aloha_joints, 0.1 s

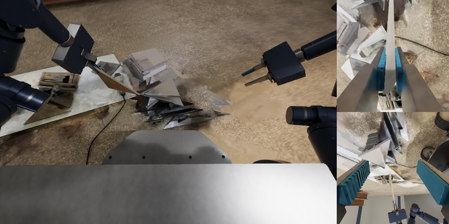R joints 159 -63 71 73 83 -114 -48, 521 -381 493, 5 64 -77, -100 9 0, 58. L joints -152 -74 137 -99 -51 118 43, 569 339 505, 22 -1 -98, -96 19 -22, 9. Torso joints 27. Base. Camera 153 -2 890, 44 -1 -90, -1 -100 1
[-2.656, -1.296, 2.394, -1.729, -0.888, 2.065, 0.759, 0.10, 2.774, -1.093, 1.234, 1.282, 1.442, -1.988, -0.839, 0.63, 0.027, 0.000, 0.000, 0.000]

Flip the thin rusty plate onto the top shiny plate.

[-2.656, -1.296, 2.394, -1.729, -0.888, 2.066, 0.759, 0.00, 2.774, -1.093, 1.234, 1.282, 1.442, -1.988, -0.839, 0.62, 0.027, 0.001, -0.010, -0.010]
